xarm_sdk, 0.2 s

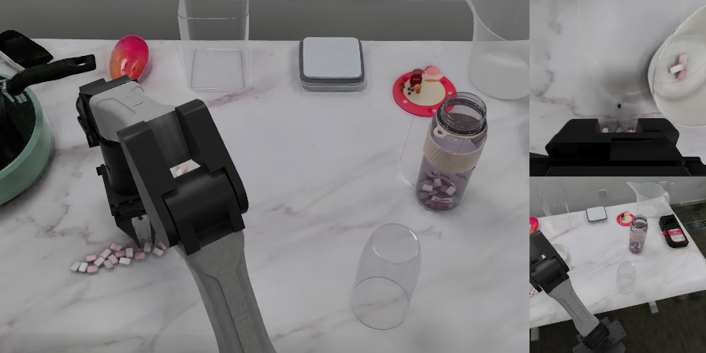R 343 85 21, -1 0 -100, 0 -100 0, 18. Camera -285 103 941, 59 -19 -79, -31 -95 0
arm.set_servo_cartesian([343.1, 84.6, 21.4, 179.9, 0.5, -0.1])
arm.set_gripper_position(210)

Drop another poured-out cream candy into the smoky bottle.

arm.set_servo_cartesian([340.9, 86.7, 12.6, 180.0, 0.9, -0.9])
arm.set_gripper_position(212)
